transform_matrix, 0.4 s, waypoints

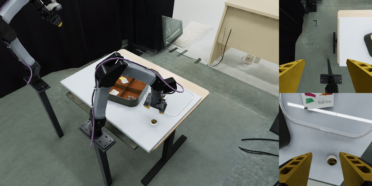R 314 -443 53, 13 10 -99, 29 -96 -6, 61. L 268 359 327, 48 2 -88, 2 -100 -1, 93. Camera -313 -887 903, 54 48 -69, 67 -74 0
right matrix: 0.949 0.287 0.129 0.314 0.276 -0.956 0.097 -0.443 0.151 -0.056 -0.987 0.053; gripper: 0.061
left matrix: 0.878 0.020 0.477 0.268 0.013 -1.000 0.017 0.359 0.478 -0.009 -0.879 0.327; gripper: 0.093

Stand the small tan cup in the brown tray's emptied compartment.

right matrix: 0.920 0.334 0.207 0.260 0.322 -0.942 0.089 -0.474 0.225 -0.015 -0.974 0.073; gripper: 0.062
left matrix: 0.878 0.020 0.478 0.268 0.013 -1.000 0.017 0.359 0.478 -0.008 -0.878 0.327
